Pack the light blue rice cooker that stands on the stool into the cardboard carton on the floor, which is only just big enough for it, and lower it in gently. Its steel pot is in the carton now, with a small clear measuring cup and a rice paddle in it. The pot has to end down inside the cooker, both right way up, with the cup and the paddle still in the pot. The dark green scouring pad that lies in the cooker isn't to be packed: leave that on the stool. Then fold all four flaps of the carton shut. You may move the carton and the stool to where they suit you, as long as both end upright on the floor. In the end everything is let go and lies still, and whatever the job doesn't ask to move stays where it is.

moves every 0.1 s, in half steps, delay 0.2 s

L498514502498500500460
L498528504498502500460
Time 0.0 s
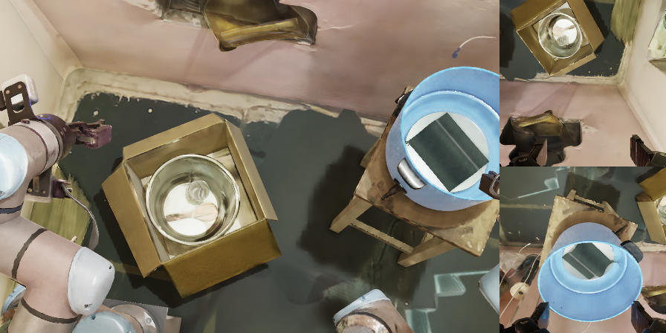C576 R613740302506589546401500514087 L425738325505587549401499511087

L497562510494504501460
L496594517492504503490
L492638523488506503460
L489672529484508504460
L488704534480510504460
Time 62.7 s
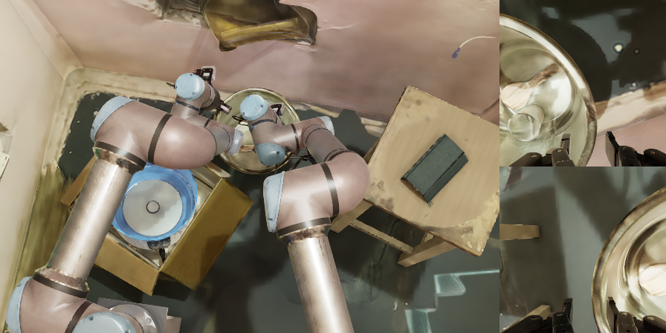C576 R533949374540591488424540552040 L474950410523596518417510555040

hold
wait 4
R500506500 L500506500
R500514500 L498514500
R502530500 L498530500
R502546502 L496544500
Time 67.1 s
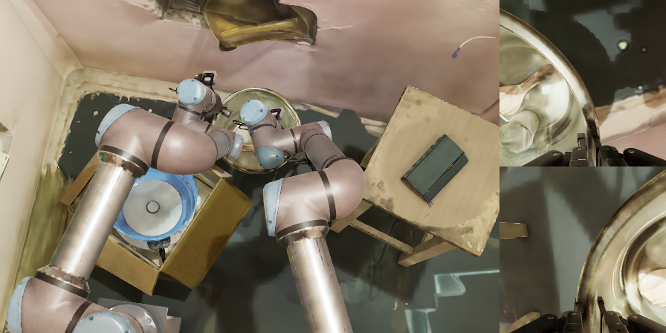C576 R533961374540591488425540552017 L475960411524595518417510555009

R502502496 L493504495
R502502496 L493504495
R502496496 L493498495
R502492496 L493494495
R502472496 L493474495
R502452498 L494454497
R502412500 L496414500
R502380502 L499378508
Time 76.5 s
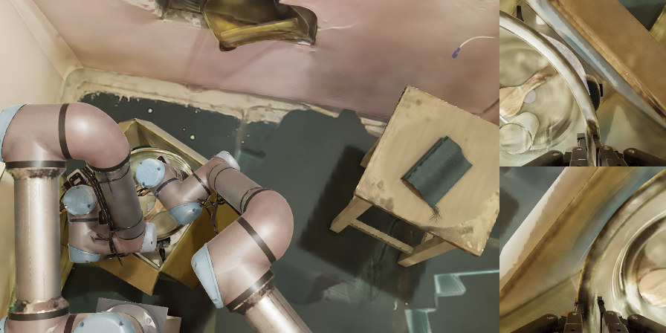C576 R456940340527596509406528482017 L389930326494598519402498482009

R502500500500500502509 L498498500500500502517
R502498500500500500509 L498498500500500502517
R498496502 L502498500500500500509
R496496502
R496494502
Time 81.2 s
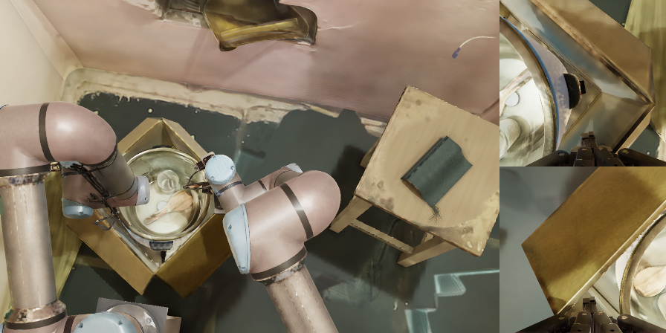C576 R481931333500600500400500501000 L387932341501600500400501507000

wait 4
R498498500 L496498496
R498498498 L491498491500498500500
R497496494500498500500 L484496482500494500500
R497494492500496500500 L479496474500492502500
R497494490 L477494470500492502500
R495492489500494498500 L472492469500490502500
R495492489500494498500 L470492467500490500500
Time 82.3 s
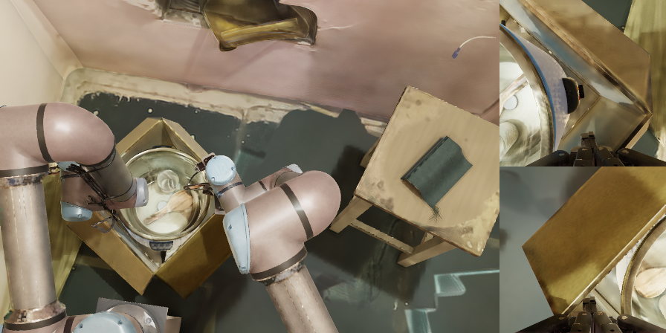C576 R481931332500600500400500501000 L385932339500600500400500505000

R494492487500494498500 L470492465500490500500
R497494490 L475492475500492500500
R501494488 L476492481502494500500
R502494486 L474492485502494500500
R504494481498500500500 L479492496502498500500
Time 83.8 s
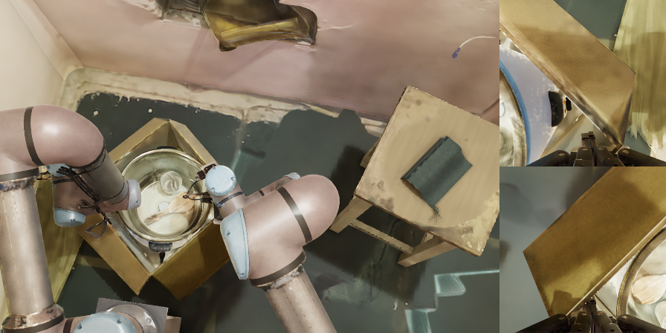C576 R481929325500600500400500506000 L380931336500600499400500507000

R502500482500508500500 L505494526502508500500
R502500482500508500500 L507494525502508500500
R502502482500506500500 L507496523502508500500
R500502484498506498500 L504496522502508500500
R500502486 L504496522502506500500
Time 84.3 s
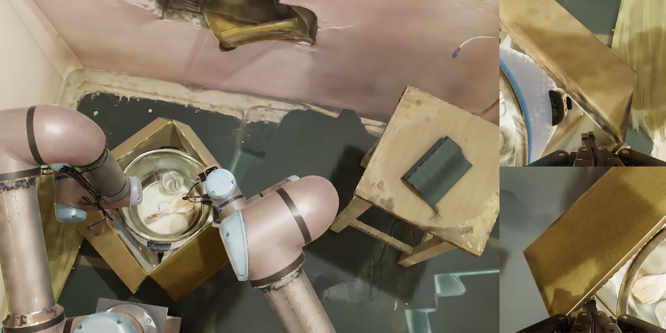C576 R481929322500600500401500510000 L381931338500600499401500511000

R501502488498504498500 L504496520502506500500
R501500488500504498500 L504494520
R501500488500504500500 L504494518
R501500488 L504494518502504502500
R501500490500504500500 L502494518
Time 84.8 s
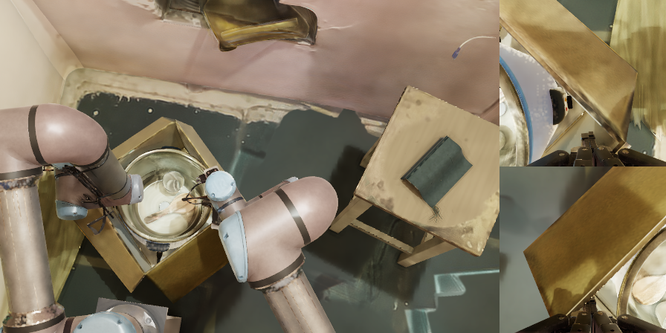C576 R481929321500600500401500513000 L382932340500600499401500514000

R501502490 L502494518502506502500
R501502490498504498500 L502494516
R501502490 L502494516
R501502490498504498500 L502494516
R501500490 L502496516502504500500
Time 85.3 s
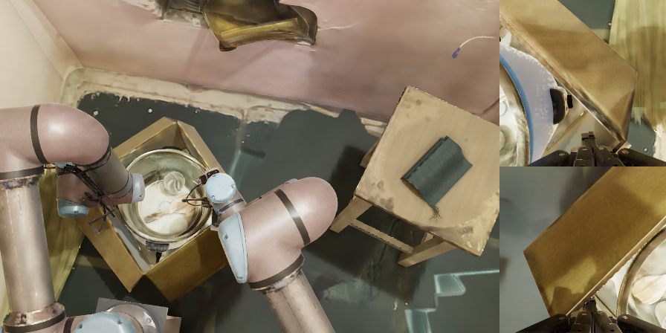C576 R481929320500600500401500515000 L383931341500600499401500516000

R501500490 L502496516
R503500490500504500500 L502496516
R503500490 L502494516502504500500
R503502492 L502494514
R501502492 L501494512
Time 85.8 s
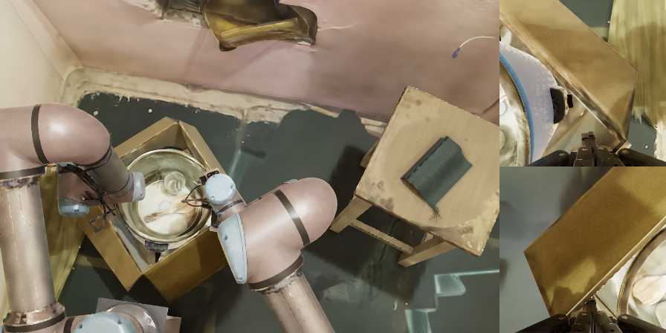C576 R481929319500600500401500517000 L383931342500600499402500518000

R501502494 L499494512
R501502494 L499494510
R501502494 L499494510
R501502494 L499494510
R501502494 L499494510
R501502494 L499494510
R502502496 L499494510
R502502496 L499494510
R502502496 L499494510
R502502496 L499494510
R501502494 L499494510
R501502492498502498500 L502494514502502500500
R501502490 L502494516502504500500
R500502484498508498500 L507496525502508500500
R500502480500510498500 L512496533502512500500
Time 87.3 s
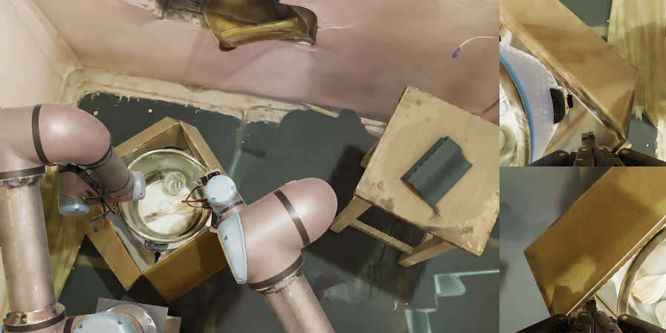C576 R481929319500600500402500518000 L383931343500600499402500519000

R499502474500514500500 L517496540502516500500
R499500470500518500500 L521494544500518500500
R496500466500520500500 L523494548500520500500
R496500464498522498500 L526494549500522500500
R495502470498516498500 L519494542502518502500
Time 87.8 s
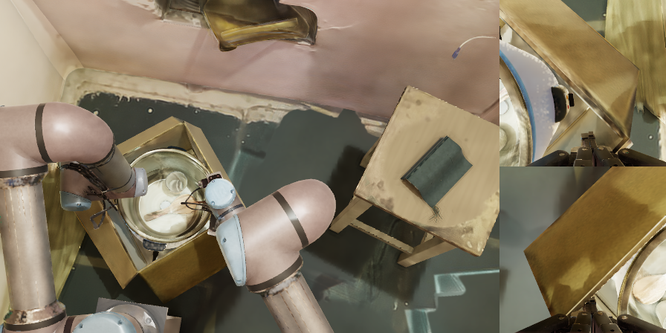C576 R481929315500600500403500526000 L386932347500600499404500527000

R495502470498516498500 L521494542502518502500
R495502470500516498500 L523494542502518502500
R495502474500514500500 L518494536502514500500
R495500472500516500500 L520494538502516500500
R493500471500518500500 L523494540502518500500
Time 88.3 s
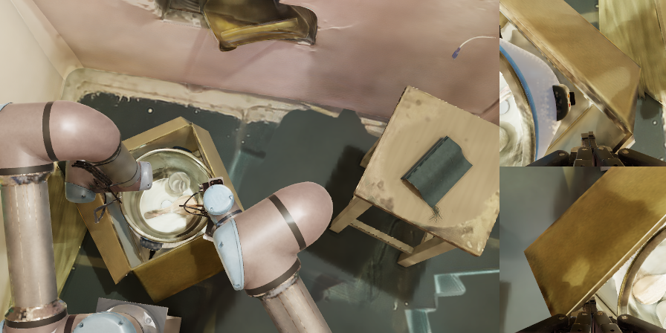C576 R480929312500600500406500534000 L389932352500600499406500535000

R493500475498514500500 L520494536502516500500
R493502473498516498500 L524494538502516500500
R491502471498516498500 L525494540502518500500
R493502475500514498500 L522496534502514500500
R491502473500516498500 L524496536502516500500
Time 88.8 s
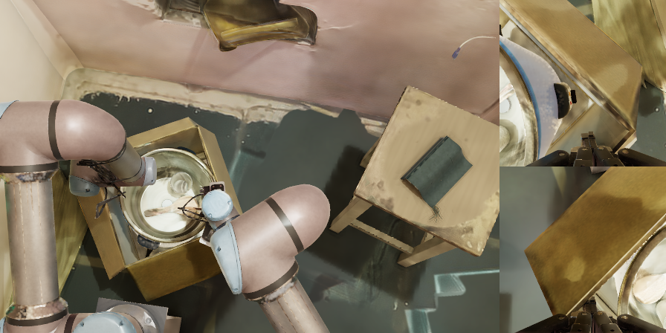C576 R479929309500600500409500542000 L392931356500600499410500543000

R491502473500516500500 L526496537502518500500
R491500477500514500500 L524496532502514500500
R491500475498516500500 L526496533502516500500
R489500473498516500500 L528496535502518500500
R489502477498514498500 L523498530502514500500
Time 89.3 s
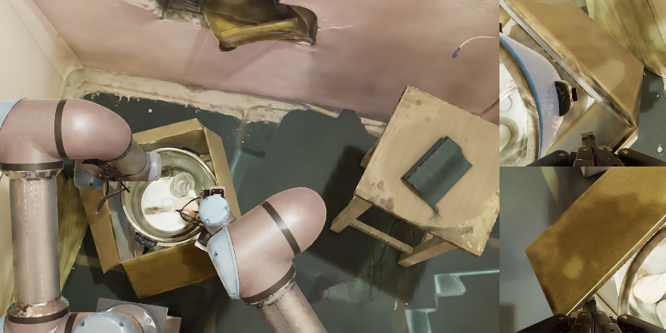C576 R477929306500600500413500549000 L396931360500600499414500550000

R489502475498516498500 L528498531500516500500
R487502475500516498500 L530498533500518500500
R490502479500514500500 L525498527500516500500
R487502477500516500500 L527498529500516500500
R487502475500516500500 L530498531502518500500
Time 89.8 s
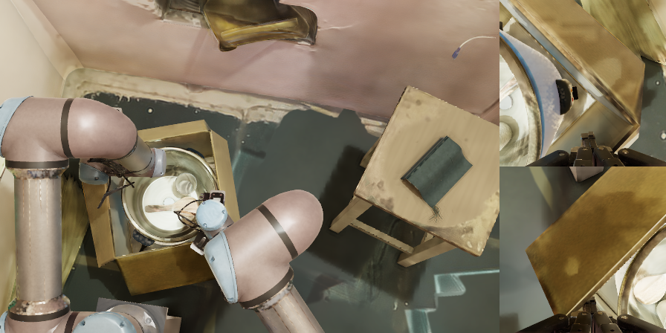C576 R475929303500600500418500557000 L400931365500600499419500558000

R488502479498514500500 L525498527502514500500
R487502477498514498500 L529498529502516500500
R485502475498516498500 L532498531502518500500
R488502479498514498500 L527498527502514500500
R486502479498514498500 L529498527500516500500
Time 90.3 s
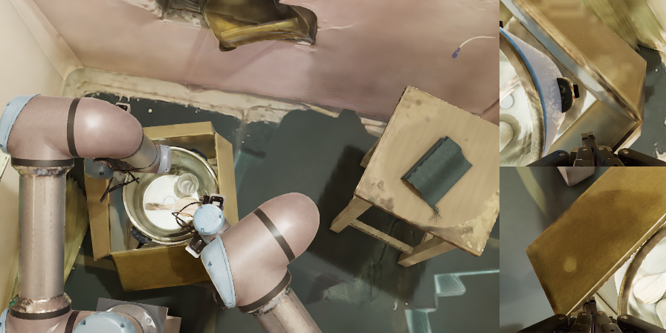C576 R473929300500600500422500563000 L404931368500600499423500564000

R484502480500516500500 L531498529500516500500
R483502478500516500500 L535498528500518500500
R481500478500518500500 L538498530502518500500
R486500483500514500500 L528496521502514500500
R491500489498510500500 L520496514502510500500
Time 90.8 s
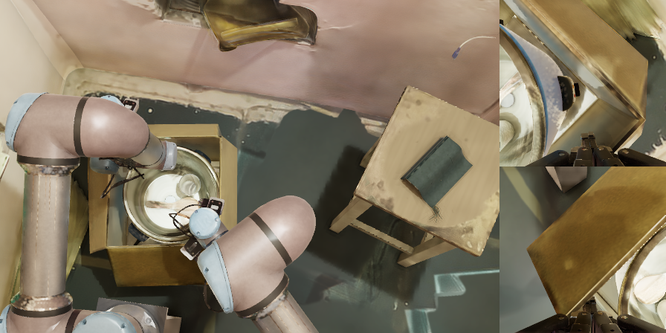C576 R471929298500600500428500569000 L408931371500600499429500570000

R498496500498502500500 L506492499502502500500
R503492510498494500500 L493488489502496500500
R506490515500492500500 L488484483500494500500
R506480521500490500500 L486474481500492500500
R507470523500492500500 L486466481500492500500
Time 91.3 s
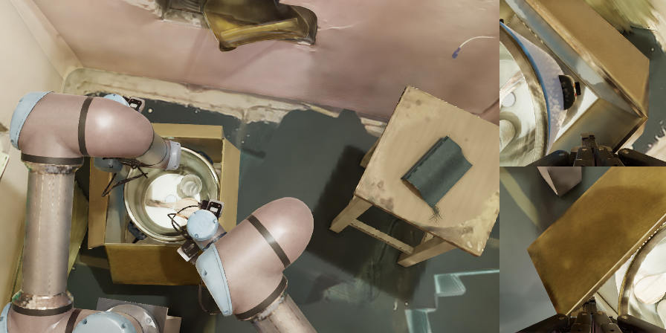C576 R471929297500600499430500571000 L410931371500600500431500572000

R506464521500494500500 L488460483500494500500
R504458522500494500500 L490454483
R504462518 L492458487502496500500
R504460514 L493456491
R505458509500500502500 L493454495502500498500
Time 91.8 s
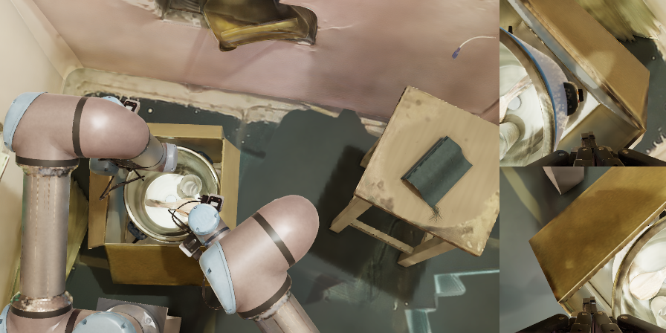C576 R471924300500600499427500568000 L408926368500600499428501570000

R505454506500504504500 L494450499502502496500
R506452503500506504500 L494448501502504496500
R504456502500506504500 L494452501502506496500
R509464491501512508500 L491460511501512492500
R512472483502516514500 L488466519501516488500
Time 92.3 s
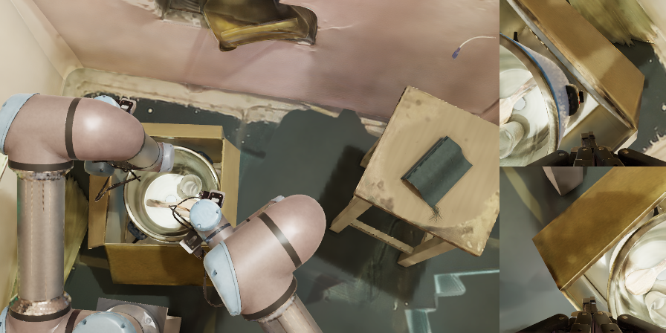C576 R472918301499600500428499569000 L407920367501600500429501570000

R517478472502522518500 L485472528500522484500
R515484476502518516500 L487478528500518486500
R517488472500520516500 L487482532502520484500
R517492470500522518500 L486486534502522484500
R518494466500524520500 L484488538502524482500
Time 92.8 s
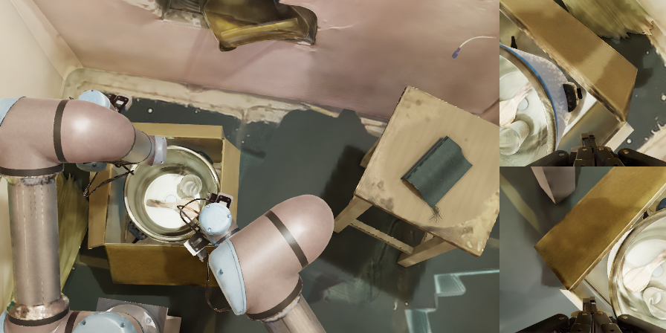C576 R474914298492600501434494575000 L405916369507600499435505576000

R518496466502524520500 L484490536502522484500
R520498464502526520500 L484492536500524482500
R522500461500526520500 L482496534500524482500
R524500459500526520500 L482496536500526482500
R522500461500524518500 L483496532500524482500
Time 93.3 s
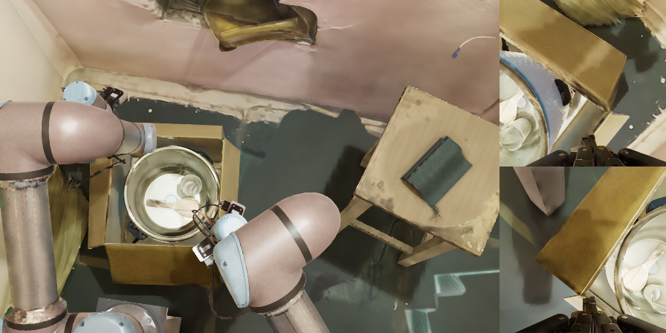C576 R477913293482598503445487583000 L403915375516599498446510583000

R522500461500526520500 L484496534502524482500
R522502461500526520500 L482494534502526482500
R524502459500528522500 L482494536502526480500
R522502463500524520500 L483496532500524482500
R522502461500526520500 L483498532500526482500
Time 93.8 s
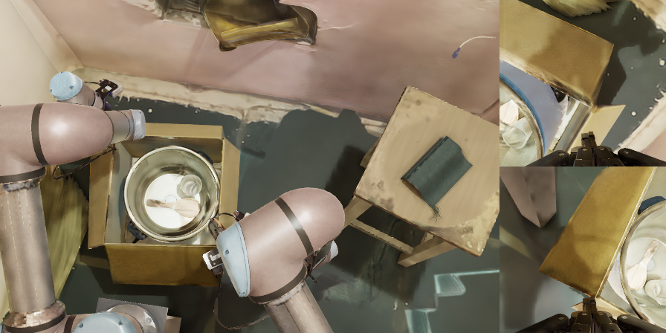C576 R480913288472596506459482589000 L401914380525597496458514590000

R522504461500528522500 L484500534500528480500
R522504461501530524500 L482502534502530480500
R517504470500524518500 L485502528500524482500
R517506470500526520500 L487504526502524482500
R515508472500526520500 L487506524500524482500
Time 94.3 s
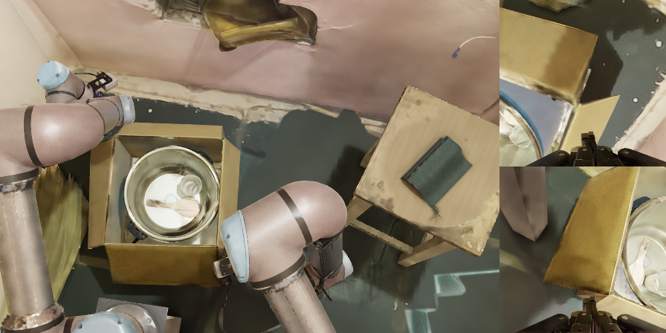C576 R483914282462592512474478594000 L398914385534594492473518595000

R515510472500526520500 L489508523500524482500
R513510476502524518500 L488506521500522484500
R513510476502522518500 L490506519500522484500
R514510478502522516500 L490506519500520484500
R514508478500520516500 L490506517500520486500
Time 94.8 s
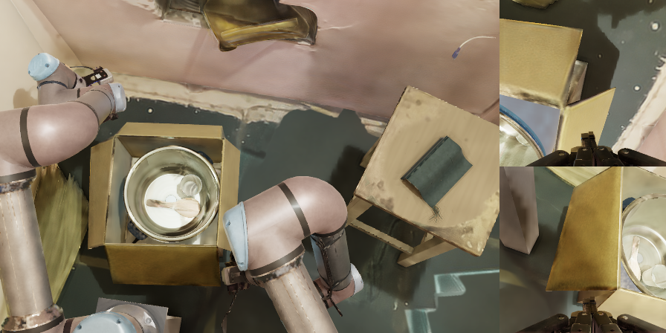C576 R485915279455588518489475596000 L396915388541591488486519597000

R512508481500520514500 L492508517500518486500
R512508481500518514500 L492506515500518486500
R508508483499514512500 L493506513501514488500
R508506485501514510500 L493504513501514490500
R509506487501512510500 L493504511501512490500
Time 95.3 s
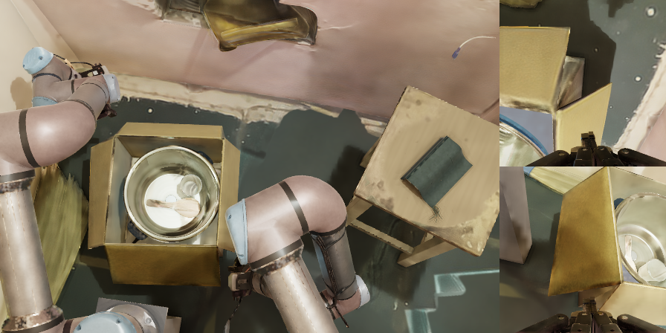C576 R487916276450584523501474597000 L395916390546587483498520598000

R507506487501512510500 L495504511501512492500
R507506489501510508500 L495504509501510492500
R505506491501510508500 L495504509501510492500
R505506491499510508500 L495502509501508494500
R505504491499508506500 L495502509499508494500
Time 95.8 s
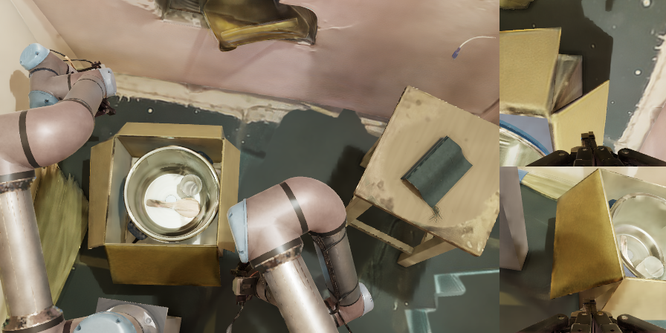C576 R488916274448581526508474596000 L394917392549585481505519598000

R505504491499508506500 L497502506499508494500
R505504493501508506500 L497502506499506494500
R505504493501506506500 L497502506499506494500
R503504494501506506500 L497502506500506496500
R503504494500506504500 L497502506502506496500
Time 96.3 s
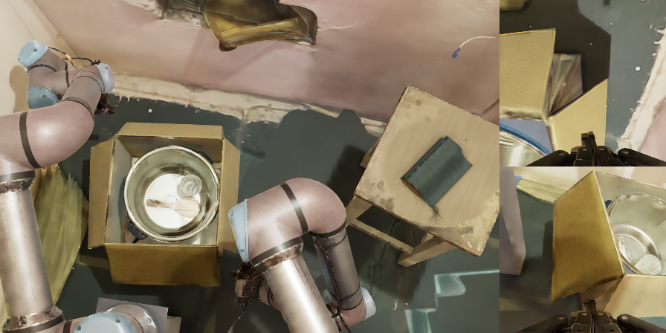C576 R489917273446579528513475596000 L394918393550584479509519598000

R503504494500506504500 L497502506502506496500
R503504494500506504500 L497502506502506496500
R503504494500506504500 L497502506499506494500
R503504494501506506500 L497502506499506494500
R503504494500506504500 L496500504500506496500
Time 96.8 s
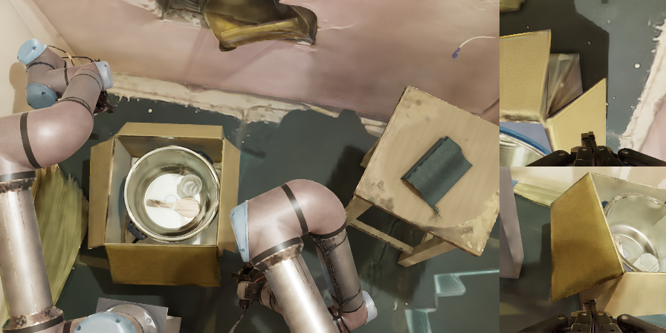C576 R489917272445578530517475595000 L393918394551583478513519597000

R504504496
R502504498
hold
hold
hold
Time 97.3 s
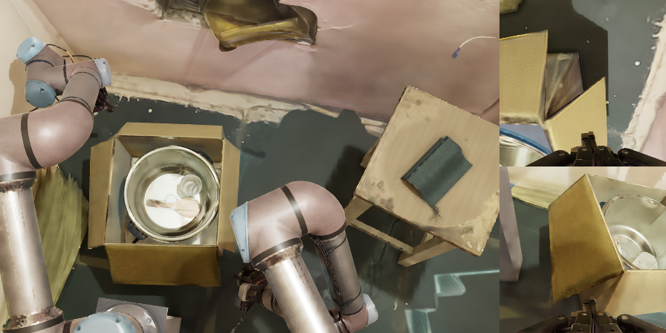C576 R490918271444577532520475595000 L393918394552582476515518597000

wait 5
R492500501503502508500 L490502501
R484500502504504516500 L480504502500498502500
R472518503507506527500 L468528502502496504500
R464534506510508535500 L460550502503496506500
R470570505509508531500 L464596502502496504500
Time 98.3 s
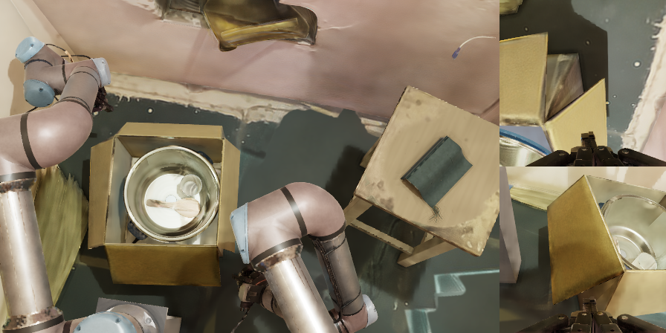C576 R488918271442574533522475594000 L391918394552582476515518597000

R478598504507506523500 L472634503
R486624502504504516500 L482666502
R492640501503502508500 L490688501
R496648500 L496690500
R498652498 L500688498
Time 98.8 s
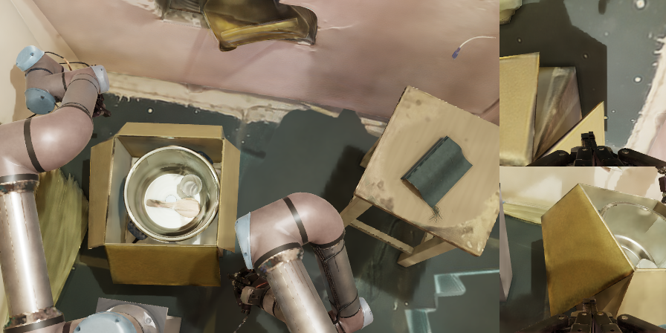C576 R485931272434565538528474592000 L387936395551583478513518598000

R496646500 L504672498
R494640503 L508656495
R481614510 L523628489
R468592516 L536604484
R451566526 L552578480
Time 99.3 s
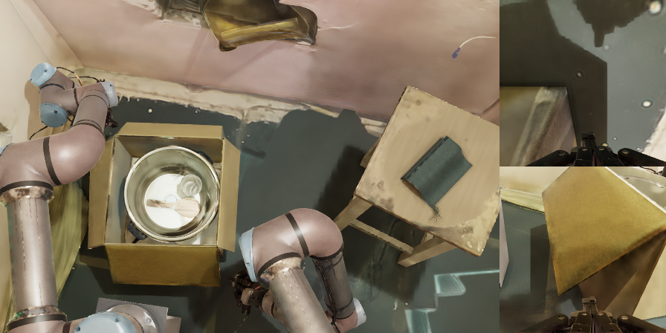C576 R484953273434564539529474592000 L387962395551583478513518598000

R439546531 L564560477
R437524529 L562536481
R440506523 L561518483
R453478507498498502500 L548486499502498498500
R465456490494496505500 L534458516
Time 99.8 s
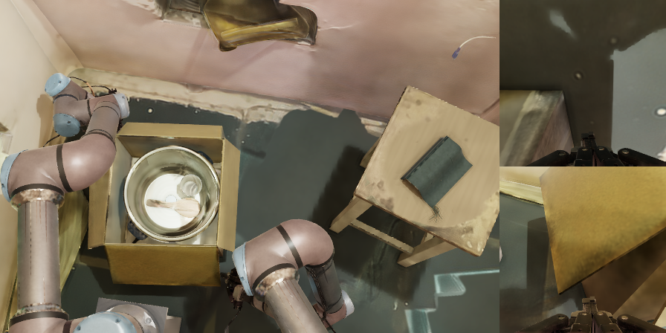C576 R476961276434564538528474592000 L395973391551583478513518598000

R478436468489488507500 L523426544509496491500
R487420451483482510500 L515408561510494485500
R490406443477474513500 L512384571516490480500
R493396438473468515500 L509364580517488476500
R496378442471466513500 L506340572519484476500
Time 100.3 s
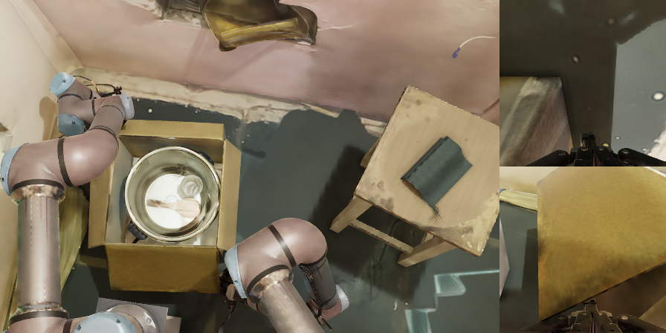C576 R472954272430564531524480595000 L399965395555582481512515598001

R496364448469464513500 L506320568521484475500
R498342468473468511500 L505306546520484478500
R498324484477472509500 L505296528518486480500
R500314514483480506500 L503296494515490486500
R500310538487486506500 L502298468511492491500
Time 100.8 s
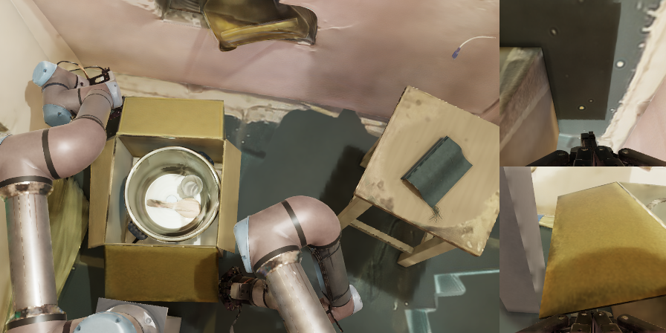C576 R472935265423563509508495600000 L400941404565575494505504600001

R502324570492490503500 L503316433507496493500
R503338596496494502500 L502332407504498496500
R501368617 L501362383
R503392633 L500388369
R501426639 L499422361
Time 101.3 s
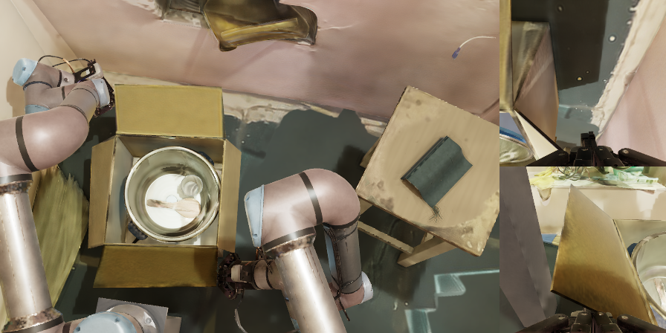C576 R472909274421562500501501600000 L401914396569573498502500600001

R502450643 L498448359
R504474630504504498500 L494472372502506502500
R507490616509506493500 L487488387504514502500
R512506575522514483500 L470500429506536501500
R520516538535522474500 L454506465510556503500
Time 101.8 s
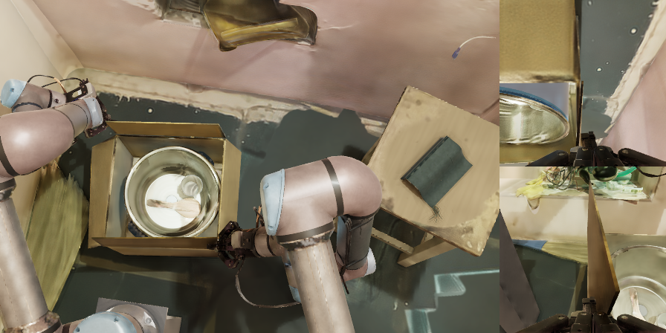C576 R472900293422562501501500600000 L400905375569573498503500600001

R526524501548530464500 L436510501512578503500
R531528470558534457500 L422512527514594502500
R535530454563538453500 L416516540514602502500
R538528443565540453500 L413516550514608502500
R540526441567542450500 L413516554516610502500
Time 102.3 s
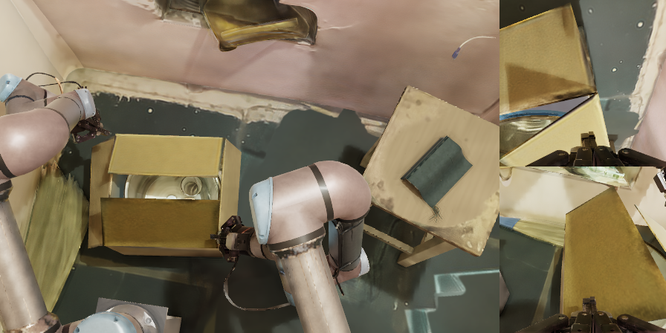C576 R475904296435572525512477597000 L391907373563575479537495593001

R540524439569542450500 L413516554516612502500
R535530450569542450500 L427526546516612502500
R530534458569542452500 L438534539514612502500
R523542471567540452500 L457546527514610502500
R516548482567538454500 L472554517514606502500
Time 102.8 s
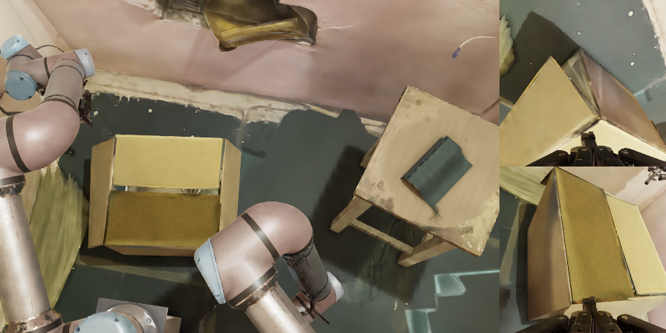C576 R480910288464570561519441579000 L379910381542579454582489556001

R511542489556532460500 L483550510512590503500
R507536493545526467500 L491544505508572503500
R503524494530518479500 L496530504506548501500
R502514496519510486500 L498518502504530502500
R502508498509506493500 L500510500502516500500
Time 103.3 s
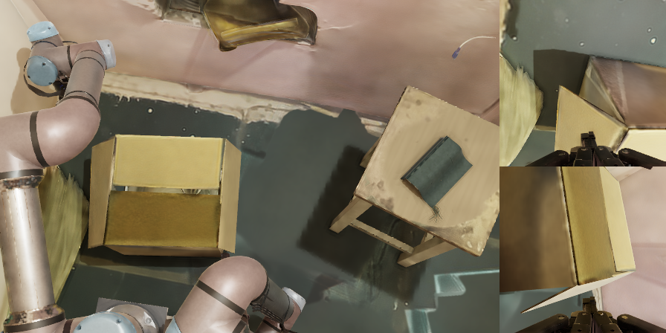C576 R482917286490553584516418554000 L375917383516582446599488512001

R502504498506502497500 L502506500500508500500
hold
hold
hold
hold
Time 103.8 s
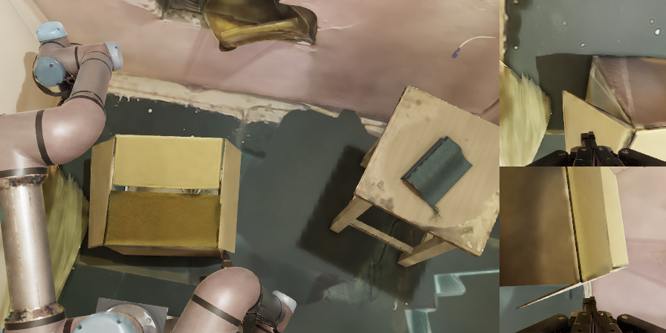C576 R482918286494550586515415550000 L375919383512583445599488505001

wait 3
L498500500503506494500
L498500500505514489500
R498500498 L498500502511532473500
L496498504516546460500
R496512496 L497508506517556452500
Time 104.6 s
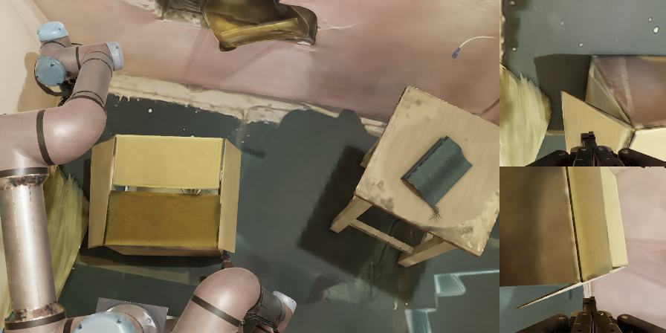C576 R483918285494550587515415550000 L375919382513583445599485501001

R496526496 L497518508519560450500
R496568496500502500500 L497554508515550458500
R500608496 L498592504513538468500
R500648496 L498628502508524479500
R502678498 L498652502505514487500
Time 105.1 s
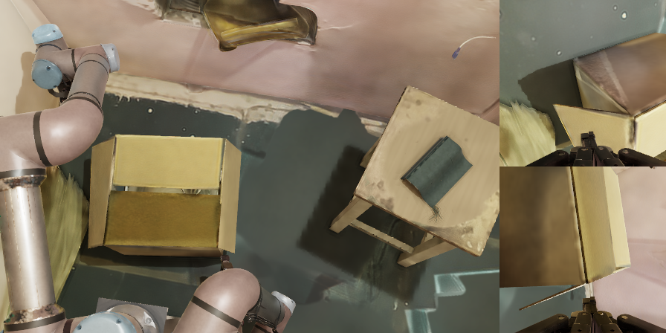C576 R482922285494550586515415550000 L375923383517583448589464473001

R502690498 L500664500503508494500
R502694498 L500670500
R504682498 L500666498
R504670500 L502658496
R503642510 L504638485
